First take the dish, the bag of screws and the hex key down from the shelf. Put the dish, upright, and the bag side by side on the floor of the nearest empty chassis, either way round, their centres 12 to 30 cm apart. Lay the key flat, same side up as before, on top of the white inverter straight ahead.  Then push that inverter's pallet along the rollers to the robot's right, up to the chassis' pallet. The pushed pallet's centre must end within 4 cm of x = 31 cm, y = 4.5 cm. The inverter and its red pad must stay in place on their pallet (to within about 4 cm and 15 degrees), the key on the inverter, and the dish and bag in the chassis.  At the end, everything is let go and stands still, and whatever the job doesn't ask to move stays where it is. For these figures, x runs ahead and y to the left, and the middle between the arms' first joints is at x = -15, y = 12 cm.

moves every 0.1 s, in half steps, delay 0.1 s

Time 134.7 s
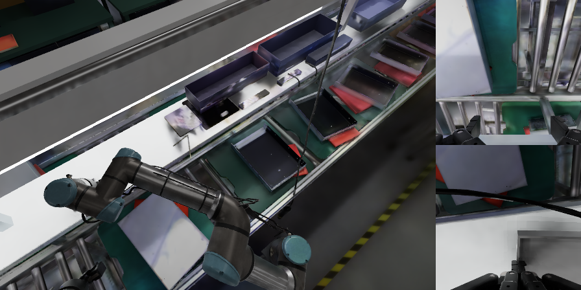C559 R380721329479590538413501450002 L395713254470587539420500439088

R653490518500528502498
R687490523500534502498
R710490525500538500498
R725490525502540500498
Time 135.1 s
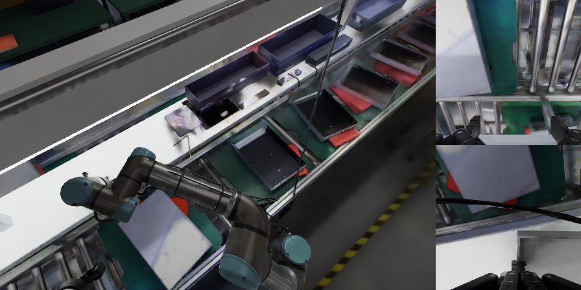C559 R397720332483590540408500460002 L395713254470587539420500439088

R733490526502542500498
R737490527502542500498
R737490527500542500498
R739492525500542500498
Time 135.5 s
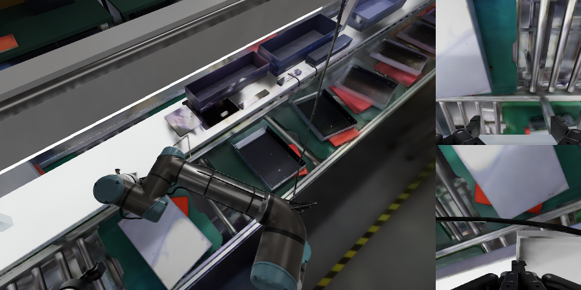C559 R424719335490590543403501476002 L395713254470587539420500439088

R737492525500542500498
R739492525500544500498
R737492525500544500498
R737492525500544500498
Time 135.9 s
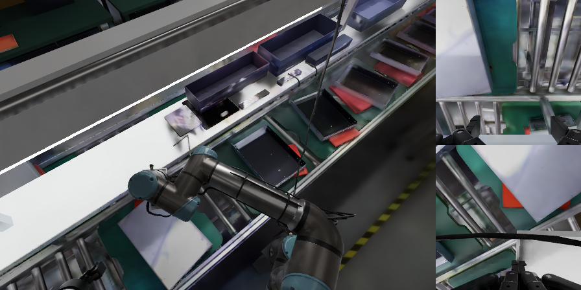C559 R453717338498590544400501493002 L395713254470587539420500439088

R736500529500544500498
R734506532500544500498
R728522546500544500498
R723536557500546500498
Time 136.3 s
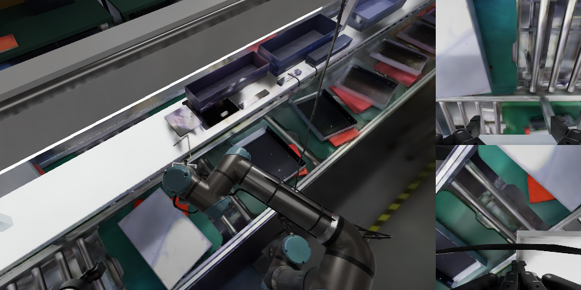C559 R481717342506590543401501512002 L395713254470587539420500439088

R710558576500546500498
R699576588502546500498
R679596604502544502498
R661612616502544502498
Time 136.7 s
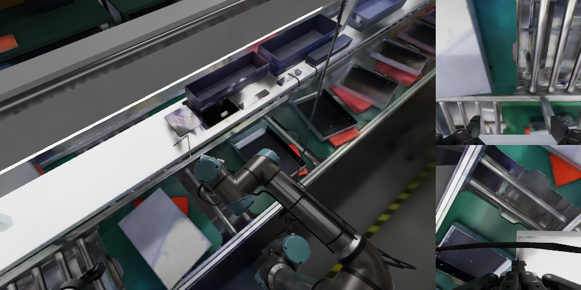C559 R506723351514590542405501531002 L395713254470587539420500439088

R646626624500542500498
R635634631500540500498
R629640634500540500498
R627642636500540500498
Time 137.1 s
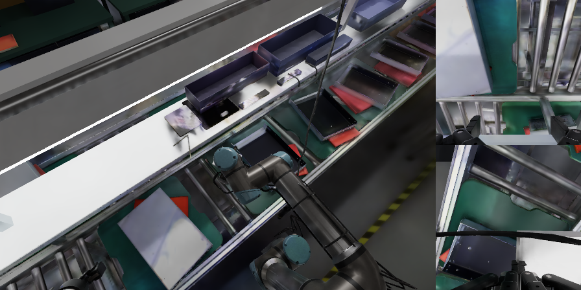C559 R522735364520590539411500545002 L395713254470587539420500439088

R624644638500540500498
R624644638500540500498
R624644638500540500498
R624646638500540500498
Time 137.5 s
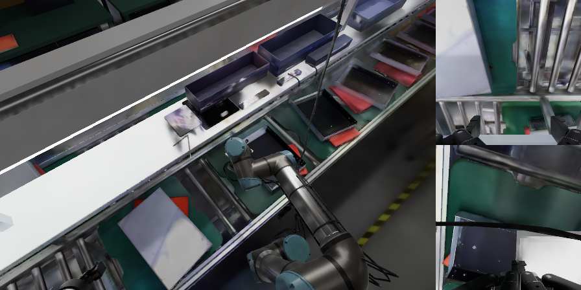C559 R539754383527590535421500561002 L395713254470587539420500439088

R621648635500540500498
R619652631500538500498
R603658615500534500498
R589662597500528500498
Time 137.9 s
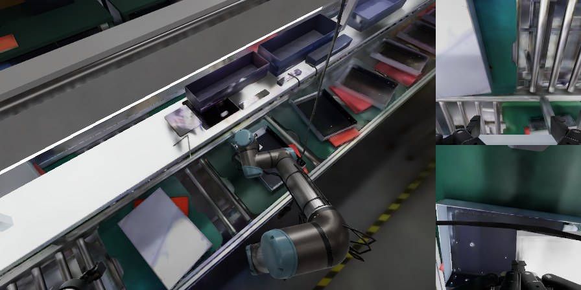C559 R553772400532590530432500573002 L395713254470587539420500439088

R566666570500522500498
R548670550500516500498
R531656530500510500498
R518642516
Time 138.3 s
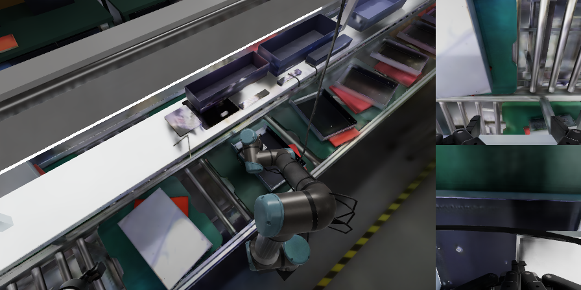C559 R562789410535590527439500579002 L395713254470587539420500439088

R511612507
R506588501
R504564498
R502548498
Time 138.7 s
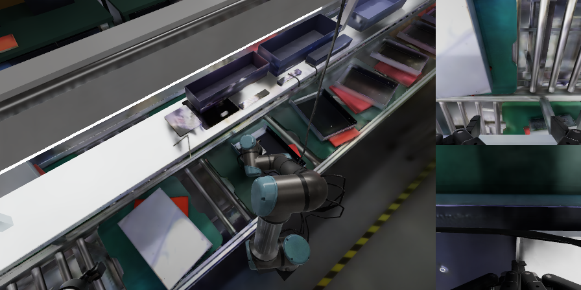C559 R564806412536590526441500581002 L395713254470587539420500439088

R500532498
R500520498
R500510498
R500506498
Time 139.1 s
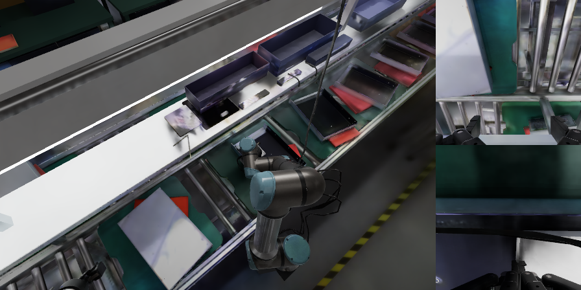C559 R564811412536590526441500581002 L395713254470587539420500439088

hold
hold
hold
hold
